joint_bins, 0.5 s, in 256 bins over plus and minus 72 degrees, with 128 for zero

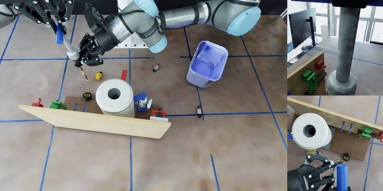R joints 59 -29 115 -148 126 -328, 488 -180 494, 2 1 -100, 15 -99 -1, 17. L joints -31 -144 -83 -148 -100 -19, 490 -180 352, 31 -82 -47, -93 -36 0, 25. Camera 849 21 817, -42 6 -91, 5 100 4

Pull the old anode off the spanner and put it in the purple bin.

130 132 127 123 129 125 1 128 128 128 128 128 128 0
